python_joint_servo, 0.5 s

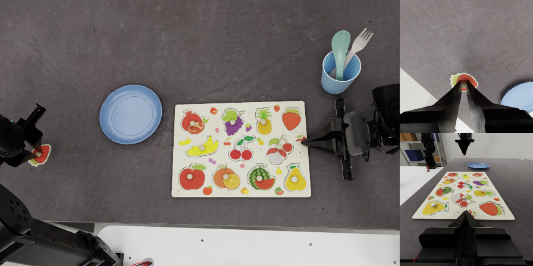R joints 7 112 41 -6 -68 -76, 266 -110 13, -3 93 -37, 100 3 0, 0. L joints 36 95 66 -61 0 -21, 228 473 66, 0 0 -100, 85 -53 0, 11. Camera -3 1 842, 33 14 -93, 4 -99 -13
right.servo_j([0.129, 1.949, 0.723, -0.105, -1.183, -1.327])
right.gripper.move(0.000)
left.servo_j([0.632, 1.652, 1.153, -1.064, 0.002, -0.358])
left.gripper.move(0.011)

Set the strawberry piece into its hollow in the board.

right.servo_j([0.130, 1.949, 0.720, -0.112, -1.139, -1.326])
left.servo_j([0.174, 1.540, 1.029, -1.052, -0.003, -0.149])
left.gripper.move(0.000)
